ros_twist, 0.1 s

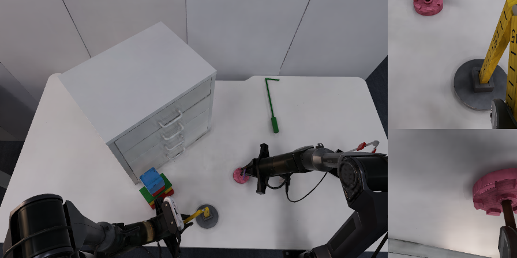R 281 -167 53, 13 60 -79, -98 21 -1, 6. L 115 31 96, 30 -73 -62, -93 -37 -1, 15. Camera -11 6 892, 48 0 -88, -1 -100 -1

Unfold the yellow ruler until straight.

right_twist: {linear: {x: -0.001, y: 0.001, z: -0.013}, angular: {x: 0.00, y: 0.00, z: 0.00}}
right_gripper: {position: 0.000}
left_twist: {linear: {x: 0.000, y: 0.000, z: 0.000}, angular: {x: 0.00, y: 0.00, z: 0.03}}
left_gripper: {position: 0.000}
